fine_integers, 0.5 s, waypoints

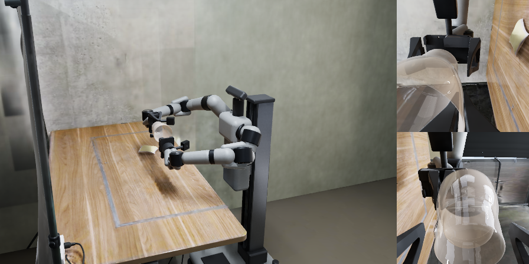R 446 -48 225, 1 100 0, 0 0 100, 89. L 449 20 184, 1 -100 7, -1 -7 -100, 5. Base. Camera 886 1673 849, -33 -88 -34, -94 35 0
44649,-4779,22485,95,22238,22151,8862,44909,2050,18432,-125,21464,-22934,455,0,0,0

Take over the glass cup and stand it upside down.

44636,-4736,22536,134,22220,22211,2438,44914,2049,18383,-127,21465,-22932,0,0,0,3
